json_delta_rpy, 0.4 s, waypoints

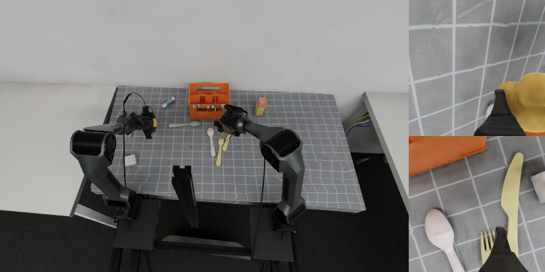R 361 -95 61, 32 -9 -94, -26 -96 0, 46. L 378 267 64, 56 -13 -82, 83 14 54, 37. Camera -165 -7 941, 49 3 -87, 7 -100 1

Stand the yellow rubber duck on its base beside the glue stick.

{"right": {"position": {"x": 2.2, "y": -2.0, "z": -13.7}, "rotation": {"roll": -0.3, "pitch": -0.3, "yaw": -0.4}, "grip": 0.45}, "left": {"position": {"x": 7.8, "y": 27.5, "z": -10.1}, "rotation": {"roll": 18.5, "pitch": -4.3, "yaw": -12.0}, "grip": 0.00}}
